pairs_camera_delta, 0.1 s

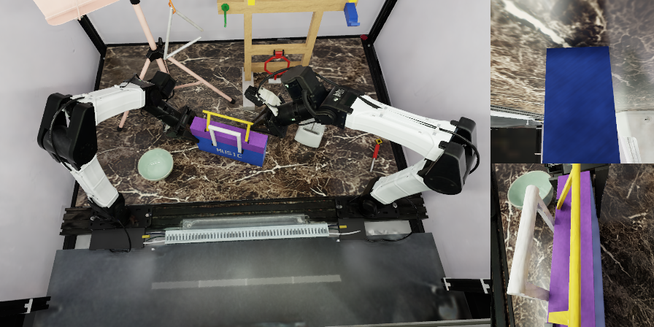R 28 -109 756, -76 17 63, 29 -77 56, 19. L -157 -98 904, 71 46 53, 31 -88 35, 41. Camera 878, -1 -38 -92

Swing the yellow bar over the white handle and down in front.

R: position x=-9 y=+10 z=-12 rotation rx=+13.7 ry=+3.5 rz=-0.6 grip=-5 | L: position x=+0 y=+0 z=+0 rotation rx=+0.1 ry=+0.1 rz=+0.1 grip=-41
